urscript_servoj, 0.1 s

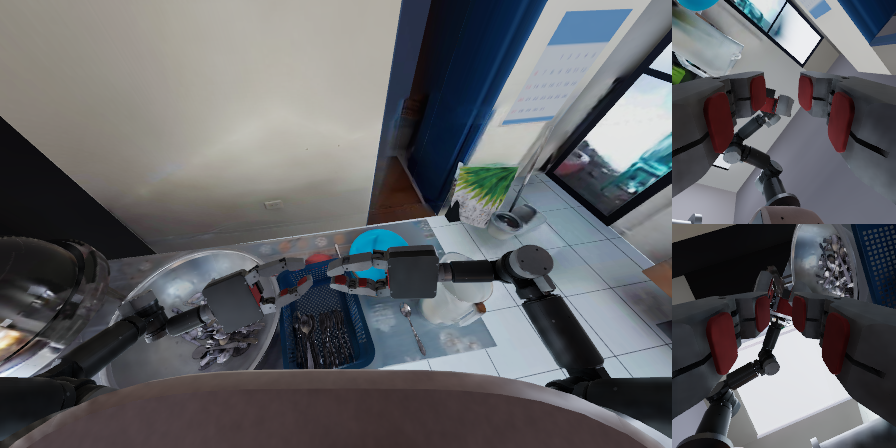R joints -86 92 -106 99 72 -74 -145, 360 13 372, 8 97 -21, -34 -17 -93, 31. L joints -95 -81 101 -47 -124 79 5, 381 84 355, 33 -93 16, 51 32 80, 39. Torso joints 268. Base. Head 0 50. Camera 78 0 933, 63 0 -77, 0 -100 0
servoj([-1.4962, 1.6027, -1.8498, 1.7258, 1.2611, -1.2829, -2.5231]) # right
rq_move(180) # right
servoj([-1.6550, -1.4099, 1.7600, -0.8283, -2.1698, 1.3854, 0.0843]) # left
rq_move(162) # left
set_torso([0.268])
set_base([0.000, 0.000, 0.0000])
set_head([-0.0002, 0.8777])

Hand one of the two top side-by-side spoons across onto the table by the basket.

rq_move(171) # right
servoj([-1.5722, -1.3863, 1.6767, -1.0443, -2.0573, 1.3239, -0.0360]) # left
rq_move(163) # left
set_base([0.000, 0.000, -0.0002])
